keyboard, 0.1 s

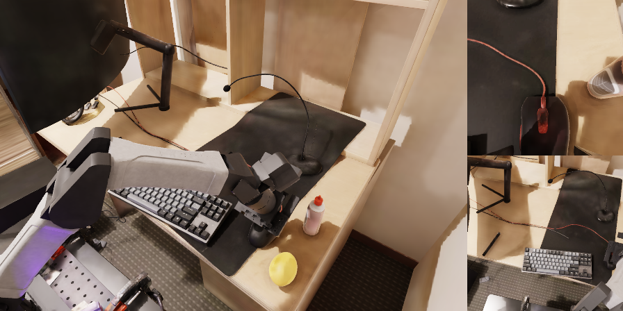R 70 583 424, 35 83 44, 77 1 -63, 74. Camera 628, -1 65 76, 100 1 0

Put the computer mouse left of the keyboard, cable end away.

> f3 x1
